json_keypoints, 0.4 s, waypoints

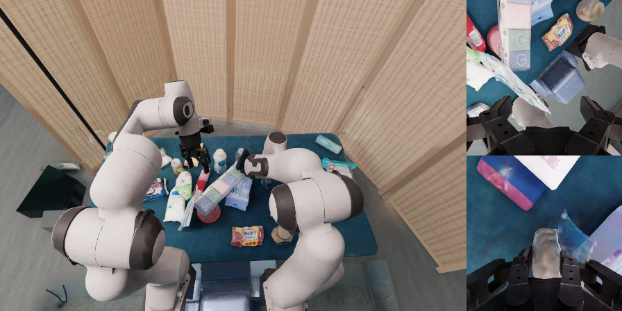R 480 -156 104, 0 0 -100, -55 84 0, 32. L 341 138 380, -50 -22 -84, -46 -76 47, 85. Camera -112 -15 1210, 53 3 -84, 8 -100 2
{"right": {"points": [479.7, -156.4, 223.9, 493.8, -177.8, 103.9, 465.3, -134.6, 104.0]}, "left": {"points": [400.5, 164.3, 480.7, 317.2, 98.1, 404.4, 365.0, 177.7, 355.4]}}

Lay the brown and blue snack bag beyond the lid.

{"right": {"points": [477.6, -156.0, 233.3, 491.3, -177.9, 113.3, 463.1, -135.2, 113.2]}, "left": {"points": [400.6, 164.1, 480.7, 317.3, 97.9, 404.4, 365.1, 177.4, 355.3]}}
